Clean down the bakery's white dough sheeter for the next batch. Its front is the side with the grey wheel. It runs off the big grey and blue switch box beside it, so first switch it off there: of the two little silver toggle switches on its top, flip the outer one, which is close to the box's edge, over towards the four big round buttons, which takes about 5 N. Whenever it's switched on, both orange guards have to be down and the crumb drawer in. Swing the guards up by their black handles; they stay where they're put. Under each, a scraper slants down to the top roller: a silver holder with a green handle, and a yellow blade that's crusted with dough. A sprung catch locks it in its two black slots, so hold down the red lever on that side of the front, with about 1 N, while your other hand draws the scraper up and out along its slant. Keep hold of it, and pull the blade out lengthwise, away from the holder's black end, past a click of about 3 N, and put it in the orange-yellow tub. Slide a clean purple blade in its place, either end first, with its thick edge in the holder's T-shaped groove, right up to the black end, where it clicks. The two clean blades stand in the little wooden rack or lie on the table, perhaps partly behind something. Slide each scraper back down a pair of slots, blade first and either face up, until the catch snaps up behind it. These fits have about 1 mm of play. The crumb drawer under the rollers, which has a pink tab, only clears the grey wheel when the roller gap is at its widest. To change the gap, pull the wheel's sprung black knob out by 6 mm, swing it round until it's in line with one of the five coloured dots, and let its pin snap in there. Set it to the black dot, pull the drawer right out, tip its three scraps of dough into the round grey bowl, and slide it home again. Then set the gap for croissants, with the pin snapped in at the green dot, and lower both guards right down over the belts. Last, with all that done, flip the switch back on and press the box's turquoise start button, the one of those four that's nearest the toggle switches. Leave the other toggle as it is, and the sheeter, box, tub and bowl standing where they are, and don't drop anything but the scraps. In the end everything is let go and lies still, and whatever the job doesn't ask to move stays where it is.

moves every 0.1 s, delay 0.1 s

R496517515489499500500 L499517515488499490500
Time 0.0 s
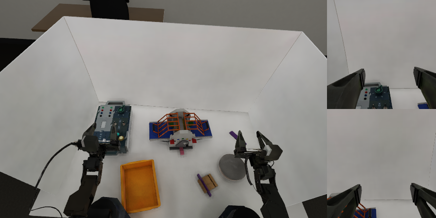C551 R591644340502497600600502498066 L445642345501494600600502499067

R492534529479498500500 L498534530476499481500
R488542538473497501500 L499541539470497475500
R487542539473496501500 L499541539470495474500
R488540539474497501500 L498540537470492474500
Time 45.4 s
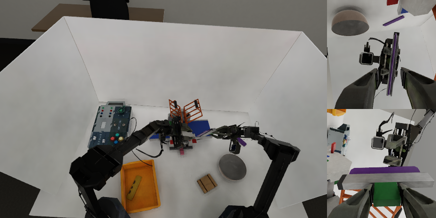C551 R565686363401490489513407466031 L539683355582556512494486599029

R493506527539492480490 L437536498483497507533
R494507529540492481490 L442533518485495506533
R495506532541490482490 L455526539490496505520
R496504534541489482490 L467519553495498505500
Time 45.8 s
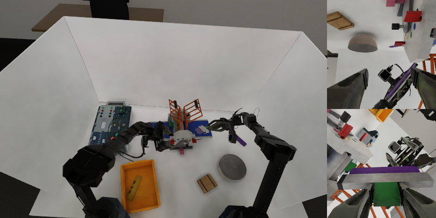C551 R562689373405527482496435424031 L515696358576565504490506599061

R497504536540488482490 L481511561500501504500
R498505538539487483490 L489507564503502504500
R499511541538485483490 L497507561505502504500
R500516543537484483490 L501510558506503505500
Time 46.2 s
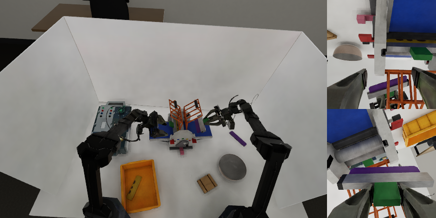C551 R562691386418555487501478402031 L511700380573568504491503600061

R495519529524490488490 L509512538505502503500
R489518516512496494490 L514513521503501501500
R487516507505499498490 L519513509
R487516503503499499490 L523513505
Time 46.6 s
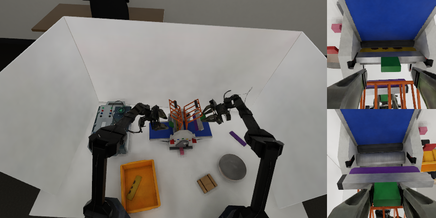C551 R559697393426566492508497400031 L513707389571570505492500600061

R490514502 L523513505
R491514501 L521513506
R495510501 L515506504
R497506501 L509499503
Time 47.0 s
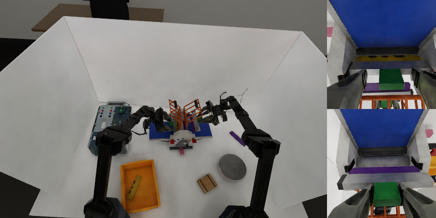C551 R557700393426567493508498400032 L518712390571570505493501600061

R499504502 L506495502
R499503501 L505494503
R499503501 L505493502
R499502501 L505494502
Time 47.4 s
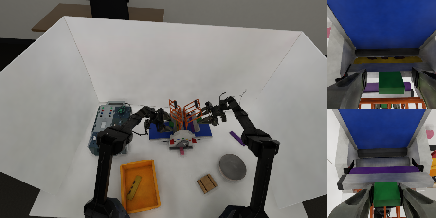C551 R556701393426567493508498400032 L519713390571570505493501600061

L504496501
L503496501
L502498500
L501498500
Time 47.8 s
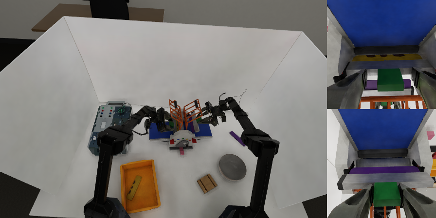C551 R556702393426567493508498400032 L520712390571570505493500600061

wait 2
R499501501
R496503500501500501490
R495505499
R495506498
R497504498
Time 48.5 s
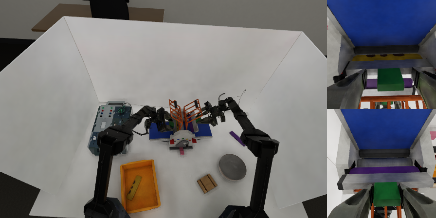C551 R555702393426567494508500400032 L520712390572570505493500600061

R498502498
R500502499
R500501498
R500501498
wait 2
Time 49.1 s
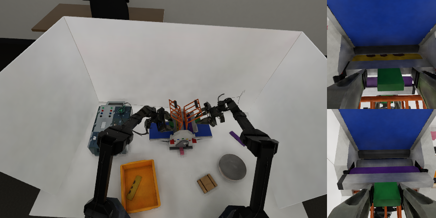C551 R554703393426566493508499400032 L520712390572570505493500600061

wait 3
R499501500
R497501499
R496503499
R494504499
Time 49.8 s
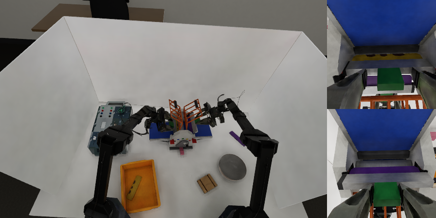C551 R554704393426566493508499400032 L520712391572570505493499600061

R495505499
R495506500
R497505500
R498504500
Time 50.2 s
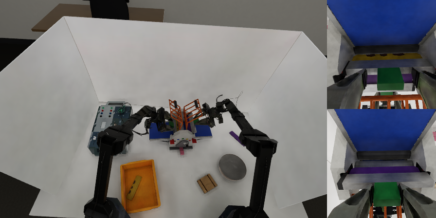C551 R552705393426567494508500400032 L520712391572570505493499600061

R500503500
hold
hold
hold
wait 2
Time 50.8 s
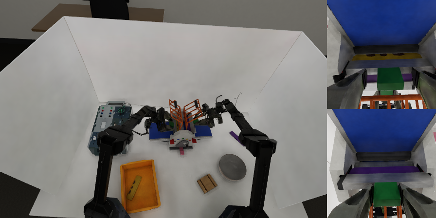C551 R552706393426566493508499400032 L520712391572570505493499600061

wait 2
R494505499
R488510498
R486513498
R486513498499500500490
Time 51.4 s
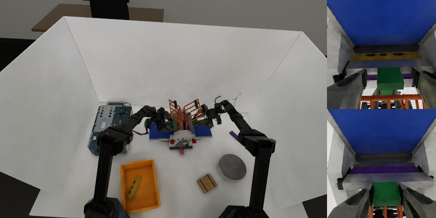C551 R549708392425566493508499400032 L520712391572570505493499600061

R490510499
R493508499
R496507500
R496505500
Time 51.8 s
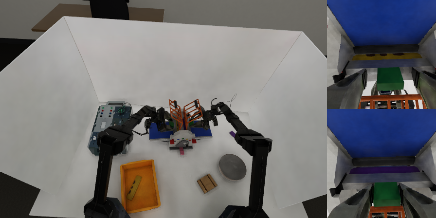C551 R546712392425566493508498400032 L520712391572570505493499600061

R498503500
R499502500
R500501500
R500500500
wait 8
R500500500500500499533
R501501500500501499533
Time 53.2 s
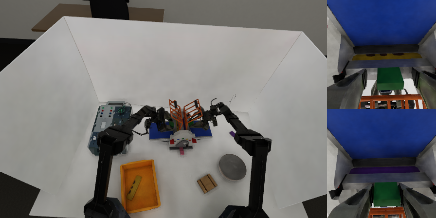C551 R546712392425566493508499400034 L520712391572570505493499600061

R499499500500501500527
R500499500500501500507
R499498499
R500498500
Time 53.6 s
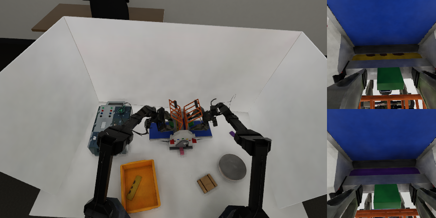C551 R546713392426566493508498400063 L520712391572570505493499600061

R499498500
R510489501
R521480504501501498500
R528472505502501498500
R532467508503502497500
R528465507504501497500
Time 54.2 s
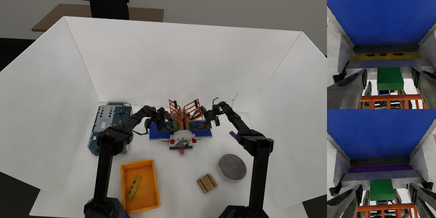C551 R552708391427568492508496400063 L520712391572570505493499600061

R523465504504499496500
R518479489506498487500
R516492475507499479500
R515503463508497474500
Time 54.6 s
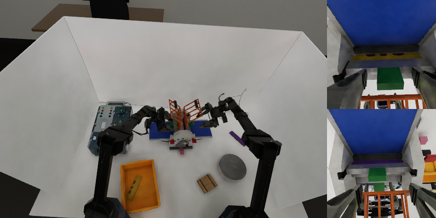C551 R559702388437577494508498400063 L520712391572570505493499600061

R511508456509494473500
R510509454511490473500
R511509453513488473500
R510509455517482473460
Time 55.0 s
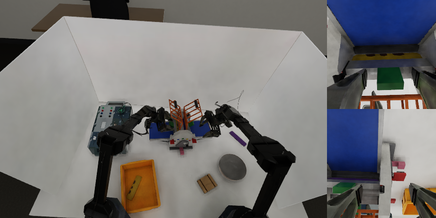C551 R561705371466594498518504402063 L520712391572570505493499600061

R509509457519478473460
R504506465521473475460
R499505472522470477470
R490503482521467480483
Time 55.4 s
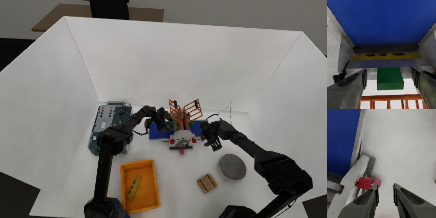C551 R561707357494599515549516414001 L520712391572570505493499600061

R484501489521465482500
R475500496520464484500
R470499501520463486500
R462499506519463487500
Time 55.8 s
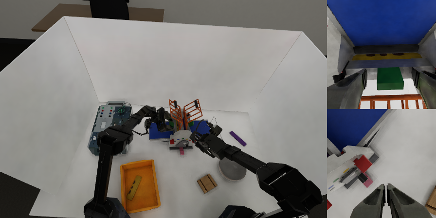C551 R552707354503592538583519447000 L520712391572570505493499600061

R456498511519463488500
R448501514518462488500
R443505517517461487500
R439507520517462488500
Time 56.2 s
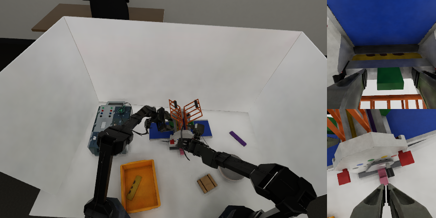C551 R535706357493582557599513493000 L520712391572570505493499600061

R437508523517464489500
R456516517512476492500
R476523510506487496500
R492521507503495497500
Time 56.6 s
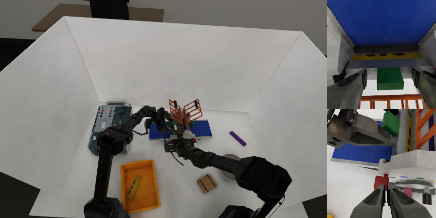C551 R520711362482575564597503524000 L520712391572570505493499600061

R496515506502497498500
R498512505
R499512504
R498509503
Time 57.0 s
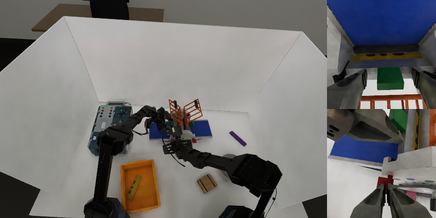C551 R519714363481574565597502526000 L520712391572570505493499600061

R500507503
R500505502
R500505502
R500505502
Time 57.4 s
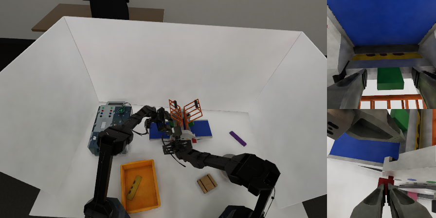C551 R519715363481574565596501526000 L520712391572570505493499600061

R499505502
R500504502
R501504501
R501504500
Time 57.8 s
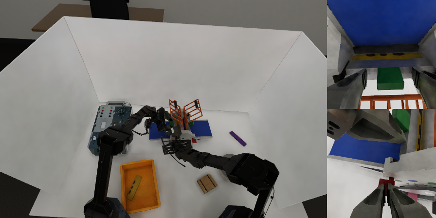C551 R518715364481574565596501527000 L520712391572570505493499600061

R502503501
R501503500
R501504500
R501503500
R501503500
R502503500
R501503500
R502503500
R502503499
R502503499
R502503499
R501503500 L501499500
R502503499 L502500499499500501500
R501503500 L502500499499500501460
R501503499 L502499500500500500460
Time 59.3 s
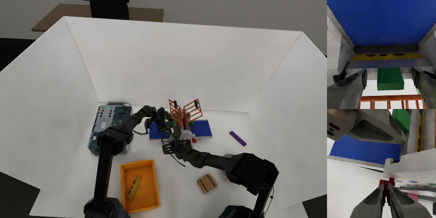C551 R518715364481574565596501527000 L520712390571570505493500600055

R502503499 L502499500500500500460
R501503499 L501499500500500500470
R502503499 L502499499500500500470
R502503499 L501499500500500500470
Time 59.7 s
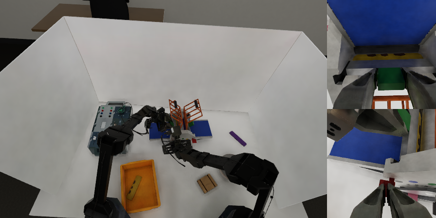C551 R518715364481574565596501527000 L520712390571570505493500600032

R502503499 L498496500
R501503499 L494494500500499500490
R502503499 L488490501
R502503499 L483487501
R502486500499501500500 L474479500
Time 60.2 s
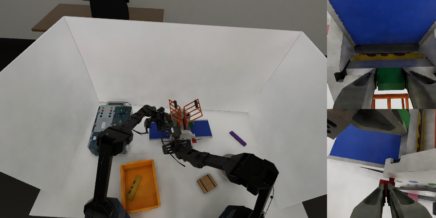C551 R518715364481574565596501527000 L519710390571570505493500600032

R505470500498503501500 L468471499
R509459499496514511500 L462467498500498500490
R512455499494526520500 L459467499
R514458499492531524500 L459486484486492494490
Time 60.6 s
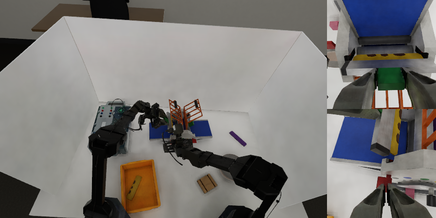C551 R521707362484576563599510514000 L509699390571570506493499600032

R515463497491533525500 L461503470472488488490
R511467495490533525500 L466510464464486483490
R507468494489532525500 L469509464462486481490
R502471493488531525500 L472506468462486479490
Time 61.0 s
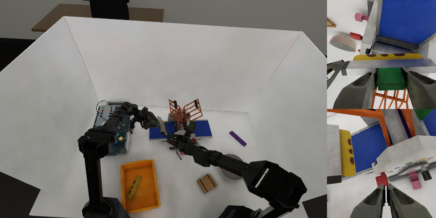C551 R525699359486580558589536471000 L497699380581558494481536591032

R498472493487531526500 L474505470462486478490
R495474493485530525528 L478503471462487477490
R493474493484529525528 L481500472462488475490
R492474492482529524519 L489494470462491474490
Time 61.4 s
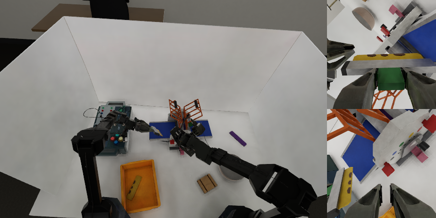C551 R524693356482586548557549434024 L489698371594531487483576563032

R492473491481529523500 L496490467462493473490
R490474489479528522500 L507483463462498472490
R488475488477526522500 L515478460462502471490
R484475489475524521500 L518473459463505471490
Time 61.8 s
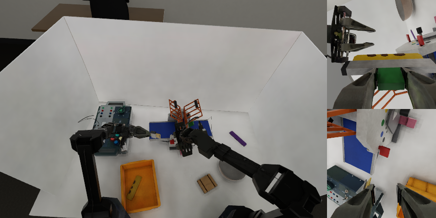C551 R520688351473591532516537409027 L490691360599495485508597524032

R481475489474523521500 L520470459464508471490
R473476488471521519500 L511481474476505481490
R467479488469518519500 L503494487487502490490
R476485493480510512500 L498503496493499497490
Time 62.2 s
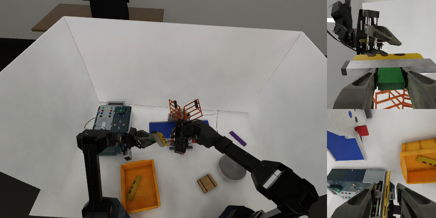C551 R513682347459590513488508401027 L496682350594469483531595496032

R489490499491504506500 L497505498495499498490
R497493502498502503500 L497505498495499499490
R500495503 L497505498495499499490
R501495504 L497504499496499499490
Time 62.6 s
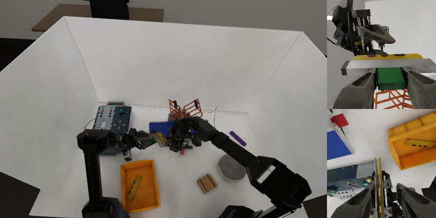C551 R509680345452588503482494402027 L495682349593467484532595493031

R500495503 L498503500
R501495503 L498501501
R500496502
R500496501
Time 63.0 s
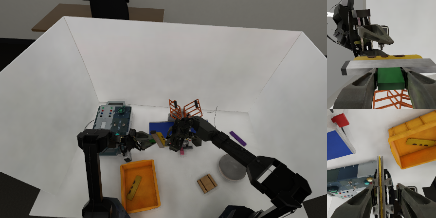C551 R509680346452588504481494402027 L495683349593466485533594492031

R500497500
R500497500
R500497500
hold
hold
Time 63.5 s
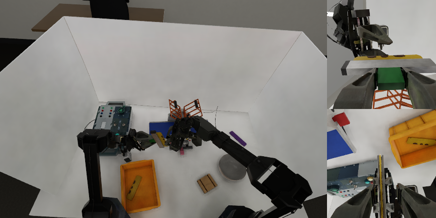C551 R509679346452587504481494402027 L495683349593466485533594492031

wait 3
R497506502
R494512504501499499500
R492518505
R491522505
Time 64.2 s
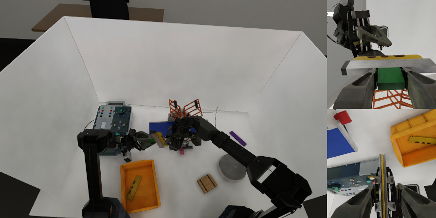C551 R508680347451587506480495402027 L495683349593466485533594491031

R494518502
R495511500
R496507498500498500472
R496507497500498500472
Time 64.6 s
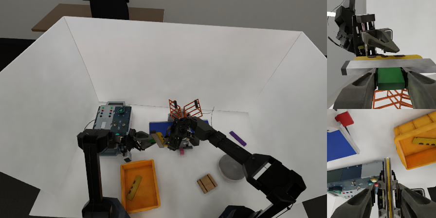C551 R507683349451587506480496402021 L495683349593466485533594491031

R497506497499498499486
R499508498 L501500498
R500507498 L501500498
R500506498
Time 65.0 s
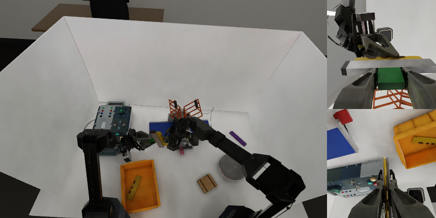C551 R507683349451587506481496402003 L494683350593467486533594492032

R502509499
R504513499
R510527498 L502499499
R515540497 L502499499
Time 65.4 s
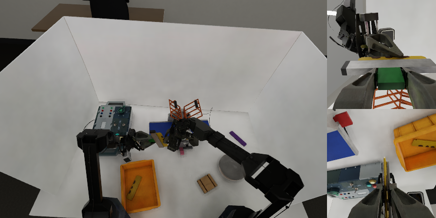C551 R508688349452588505483496402003 L494683350593466486533594492032

R517548496 L502499498
R517549495 L502499499
R518551495 L502499499
R519551495499503501498
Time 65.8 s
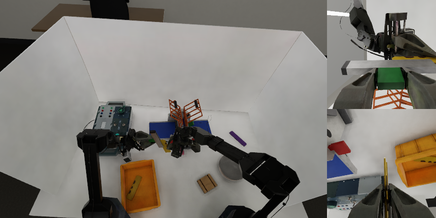C551 R512702347452588505483497401003 L494683350593466486533594492032

R519552495
R520552494498503500497 L498500501
R514532496 L497500502
R509514497 L497500502
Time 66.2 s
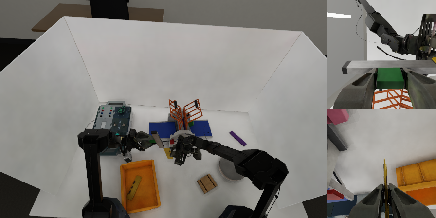C551 R518721345452587505483497402003 L495683349593466485533594491032

R505503499 L500496504513498508490
R503501498 L502492505527496515490
R494496488505486496498 L501489507536496519490
R484490477511471492498 L500490509538496520490
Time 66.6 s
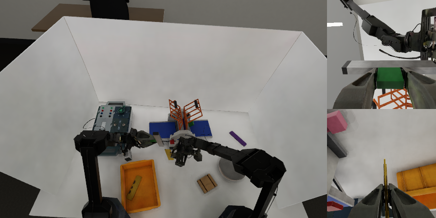C551 R518721345453588505486498401003 L496680349596482481521597515032

R478484473515462489498 L499491512539497519490
R475477477517459489498 L499491513540498519490
R479477483518460488498 L498491516540499519490
R482478487519462488498 L498492517539500519490
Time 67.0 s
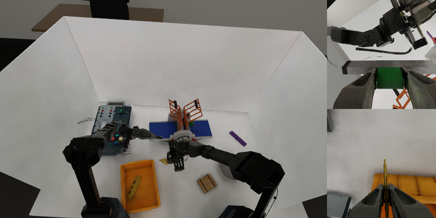C551 R511718336467594500533511406003 L497677352597513481501581559032

R481478487520462487498 L499491518539502519490
R480479487520462487498 L500491519540503519490
R479480487520463486498 L502491520540505519490
R478479488521464485498 L502489522540506518490
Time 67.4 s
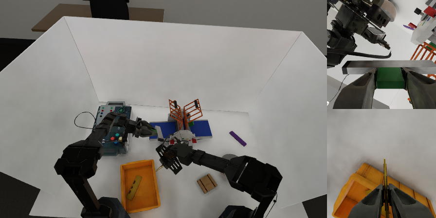C551 R506715331482598506570517431003 L496675357592537489490549586032

R476481488522464484498 L503488523540508518490
R475484488522465484498 L504486524540510518490
R472488488522466483498 L505484525539511518490
R470488488523466483498 L506485525539512518490
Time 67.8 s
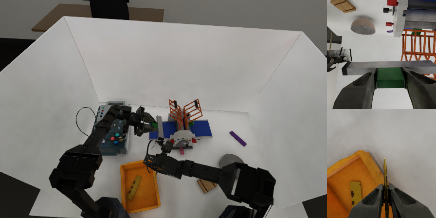C551 R497711325498596527597509476003 L498672363581559504497498600032

R470494487523467481498 L507481526539514518490
R469498487524469481498 L508479527539515518490
R469507490525472480498 L509477527539515519490
R470515493525474479498 L510475527539516519490
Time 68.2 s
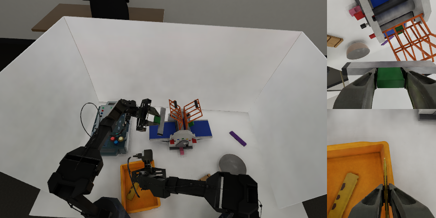C551 R488713320507585552598483514003 L500667370569570518520457588032

R478523497518482486498 L511474527538517519490
R485526500511490493498 L512472527538518519490
R491527502506496499498 L513471528537519519490
R494529503503499501498 L515470528537519520490
